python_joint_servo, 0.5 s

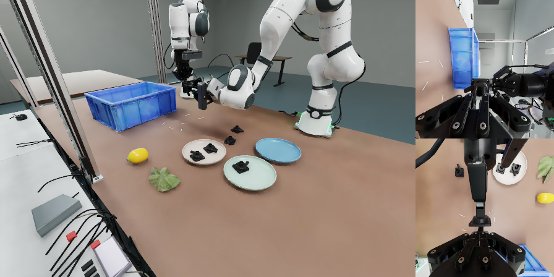R joints 85 23 -45 -98 18 113 -58, 437 -63 256, -1 0 -100, 100 5 -1, 2. L joints -29 24 -6 -126 -120 109 64, 434 -14 245, 2 -100 0, 0 0 100, 18. Camera 1082 696 479, -64 -59 -49, -67 74 0
right.servo_j([1.484, 0.407, -0.782, -1.717, 0.321, 1.973, -1.006])
right.gripper.move(0.002)
left.servo_j([-0.515, 0.415, -0.101, -2.194, -2.097, 1.910, 1.113])
left.gripper.move(0.018)

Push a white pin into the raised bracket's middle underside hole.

right.servo_j([1.492, 0.400, -0.787, -1.728, 0.322, 1.983, -1.001])
right.gripper.move(0.081)
left.servo_j([-0.518, 0.411, -0.104, -2.197, -2.096, 1.911, 1.112])
left.gripper.move(0.000)
